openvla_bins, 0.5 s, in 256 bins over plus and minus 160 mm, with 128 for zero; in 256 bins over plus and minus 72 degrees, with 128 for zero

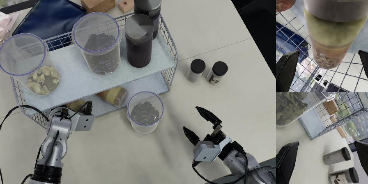R 150 77 751, -63 -63 46, 33 -75 -57, 75. L -224 39 808, -23 -31 92, -34 91 22, 79. Camera 846, 0 -34 -94

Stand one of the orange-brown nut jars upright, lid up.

128 128 128 128 128 128 242 124 121 144 128 128 128 255
